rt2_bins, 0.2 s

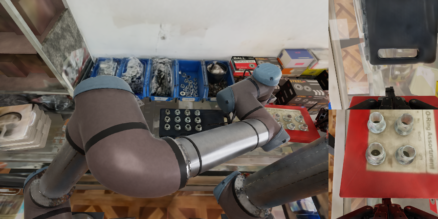R 408 -671 96, 1 20 -98, 100 -7 0, 0. L 434 -369 97, -2 -20 -98, 100 -7 0, 0. Camera 77 1 759, 54 0 -84, 1 -100 1

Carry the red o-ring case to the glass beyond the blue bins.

0 128 125 119 128 128 128 254 128 125 119 128 128 128 255
